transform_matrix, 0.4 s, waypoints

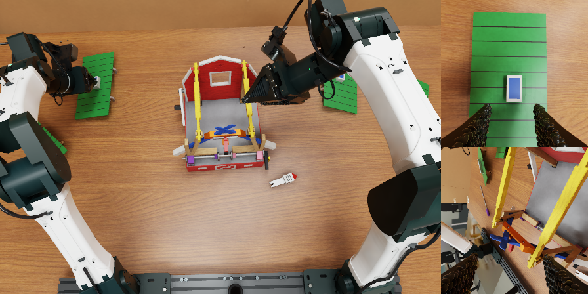R 365 -46 258, -8 74 -67, 30 -62 -72, 60. L 542 408 62, 50 -18 -85, 2 -98 22, 41. Camera 67 33 789, 35 0 -94, -2 -100 0
right matrix: 0.949 0.305 -0.075 0.365 0.257 -0.620 0.741 -0.046 0.179 -0.723 -0.667 0.258; gripper: 0.060
left matrix: 0.866 0.020 0.500 0.542 0.126 -0.976 -0.179 0.408 0.485 0.218 -0.847 0.062; gripper: 0.041

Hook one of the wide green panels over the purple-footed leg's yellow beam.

right matrix: 0.949 0.305 -0.075 0.365 0.258 -0.619 0.742 -0.046 0.180 -0.724 -0.666 0.258
left matrix: 0.866 0.022 0.500 0.560 0.124 -0.977 -0.172 0.399 0.485 0.211 -0.849 0.032; gripper: 0.042
